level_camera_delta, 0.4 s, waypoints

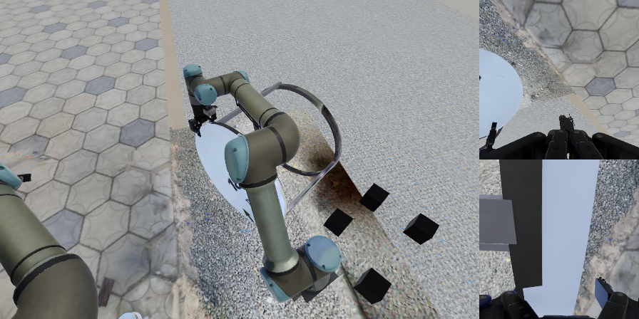R -166 819 845, 6 99 -10, -70 -2 -71, 75. L -658 605 423, 21 70 68, -96 0 29, 1. Camera 1321, 0 77 63, 100 0 0

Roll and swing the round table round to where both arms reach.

R498501498500499500499 L500500500500500500499
